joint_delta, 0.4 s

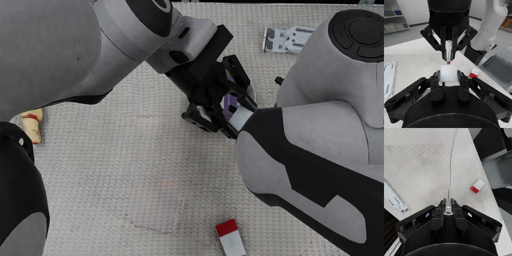R joints 19 -17 -8 -160 1 147 88, 376 -163 164, 5 7 -100, -84 54 0, 14. L joints -30 21 8 -121 -59 111 94, 416 -101 161, -43 -66 -62, -84 54 1, 46. Camera 108 -22 859, 38 0 -92, 1 -100 0

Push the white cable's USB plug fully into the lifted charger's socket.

R509511497503511510497486 L500496500494499502502460
